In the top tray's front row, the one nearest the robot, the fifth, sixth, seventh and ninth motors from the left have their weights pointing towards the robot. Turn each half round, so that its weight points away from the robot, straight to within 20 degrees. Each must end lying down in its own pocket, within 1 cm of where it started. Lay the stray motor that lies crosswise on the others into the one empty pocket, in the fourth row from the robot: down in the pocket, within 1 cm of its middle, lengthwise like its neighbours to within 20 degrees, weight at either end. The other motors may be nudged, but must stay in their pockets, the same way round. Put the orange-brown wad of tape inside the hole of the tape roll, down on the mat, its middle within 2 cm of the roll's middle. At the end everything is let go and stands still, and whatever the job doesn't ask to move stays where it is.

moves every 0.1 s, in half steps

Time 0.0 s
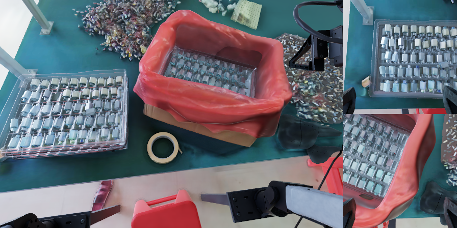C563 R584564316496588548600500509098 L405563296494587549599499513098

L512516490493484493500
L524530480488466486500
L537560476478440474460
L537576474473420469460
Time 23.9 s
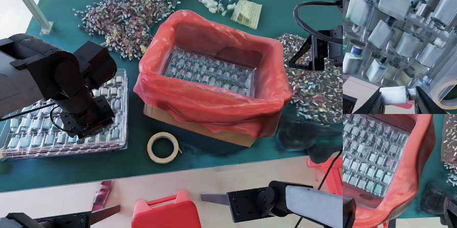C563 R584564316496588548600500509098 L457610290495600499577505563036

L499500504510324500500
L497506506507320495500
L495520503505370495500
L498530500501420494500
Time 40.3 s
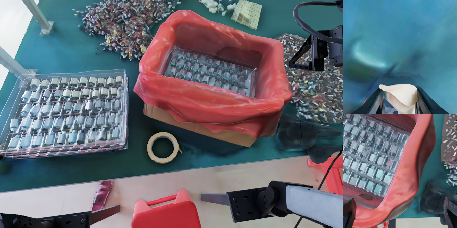C563 R584564316496588548600500509098 L373633279521597511440504580037

L479380505509518516500
L482366509514548523500
L488362510515574529500
L504372511517610533500
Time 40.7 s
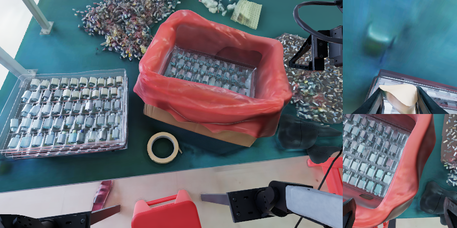C563 R584564316496588548600500509098 L373615279520597511459499591037

L520386514518636538500
L557420510516656535500
L585448502513664533500
L614466499507666532500
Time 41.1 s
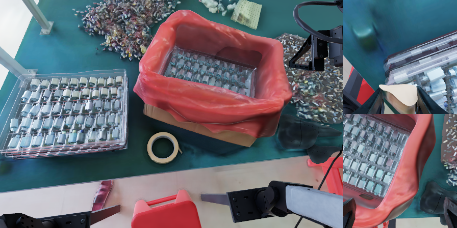C563 R584564316496588548600500509098 L384605282513599507533489594037

L630476498501666529500
L634482501502664527500
L632486502500662524500
L638490501499658520500
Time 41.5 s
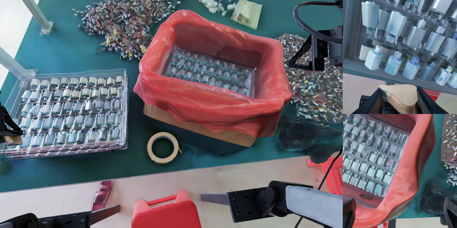C563 R584564316496588548600500509098 L409604284505600500594495533037

L643490504499658516500
L655484516506654511500
L665478530513654504500
L668478527514652500500
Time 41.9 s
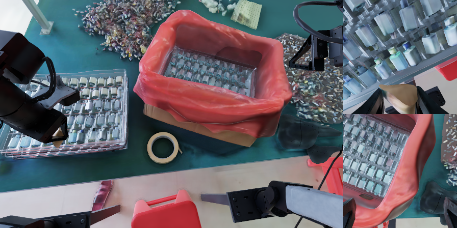C563 R584564316496588548600500509098 L438603286501600498587498450037

L669480521510652500500
L663484506506654501500
L657486496504656501500
L647488495506640499500
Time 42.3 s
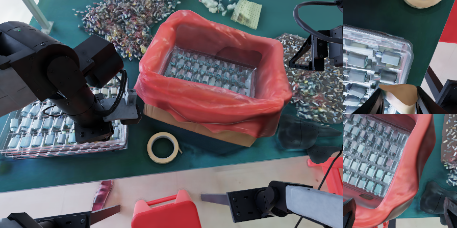C563 R584564316496588548600500509098 L467603286501600498524498403037

L643492496509624497500
L635498495509594497500
L631504494507572497500
L612508495507544497500
